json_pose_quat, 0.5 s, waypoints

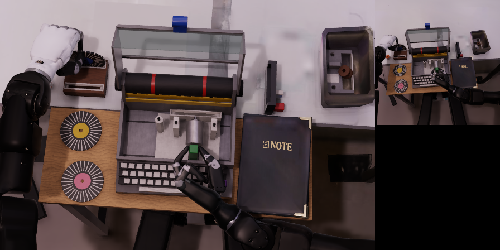R 451 -46 108, 97 3 -25, -1 100 9, 18, tips -28 94 160, -33 136 174, -34 100 113, -51 109 108, -69 116 101. L 675 194 89, 11 -30 -95, 97 -18 17, 3, tips -11 119 148, -9 153 144, 8 124 97, 22 122 94, 44 125 93. Camera 157 -28 1267, 28 -1 -96, -2 -100 0
{"right": {"position": [0.451, -0.046, 0.108], "rotation": [0.611, 0.025, 0.790, 0.038], "gripper": 0.018, "thumb": [-0.028, 0.094, 0.160], "index": [-0.033, 0.136, 0.174], "middle": [-0.034, 0.100, 0.113], "ring": [-0.051, 0.109, 0.108], "little": [-0.069, 0.116, 0.101]}, "left": {"position": [0.675, 0.194, 0.089], "rotation": [0.151, 0.767, 0.622, -0.052], "gripper": 0.003, "thumb": [-0.011, 0.119, 0.148], "index": [-0.009, 0.153, 0.144], "middle": [0.008, 0.124, 0.097], "ring": [0.022, 0.122, 0.094], "little": [0.044, 0.125, 0.093]}}

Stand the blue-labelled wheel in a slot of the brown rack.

{"right": {"rotation": [0.612, 0.025, 0.790, 0.037], "gripper": 0.000, "index": [-0.033, 0.135, 0.174]}, "left": {"gripper": 0.016, "thumb": [-0.011, 0.116, 0.150], "index": [-0.009, 0.156, 0.145]}}
